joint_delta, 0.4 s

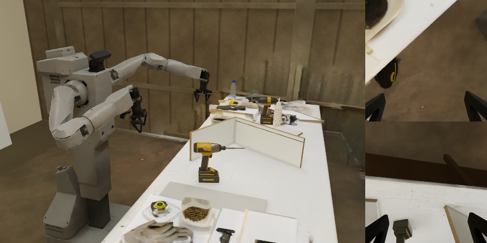R joints -69 -55 61 128 5 31 97, 441 -127 256, 16 13 -98, -17 98 10, 89. L joints -55 121 18 -49 48 19 79, 567 743 183, -7 -10 -99, -67 -73 12, 89. Torso joints -335. Base. Camera 1201 -1692 920, -29 89 -34, 95 31 0

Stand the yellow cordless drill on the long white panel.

R380506622477468540488500 L478529455537552476508500 B500500500
